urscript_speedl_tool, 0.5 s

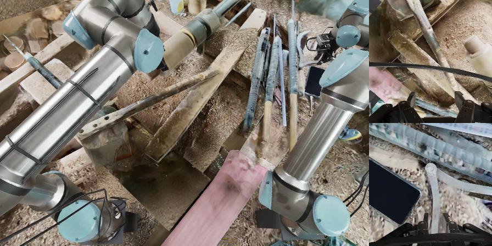R 673 914 767, 0 100 -1, -16 1 99, 29. L -81 581 498, 27 96 5, -18 0 98, 75. Camera 968, -2 91 42, 100 2 0

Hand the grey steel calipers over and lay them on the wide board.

speedl(in_tool([0.000, 0.000, -0.003, 0.00, 0.00, 0.00]), a=5) # right
rq_move(169) # right
speedl(in_tool([0.000, 0.000, 0.000, 0.00, 0.00, 0.00]), a=5) # left
rq_move(128) # left
